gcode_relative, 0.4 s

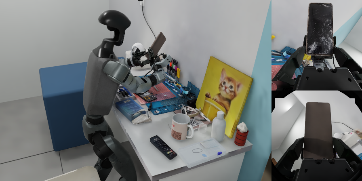R 307 168 242, 11 87 49, 62 32 -72, 76. L 284 168 222, 73 -55 41, -63 -31 71, 76. Camera -248 -1051 739, 30 82 -49, 94 -35 0

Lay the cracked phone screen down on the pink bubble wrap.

T1 G91 G1 X-0.2 Y-0.3 Z-0.7 A-0.2 B0.0 C-0.1 S57.1
T2 G91 G1 X0.0 Y0.0 Z0.0 A0.0 B0.0 C0.0 S81.8
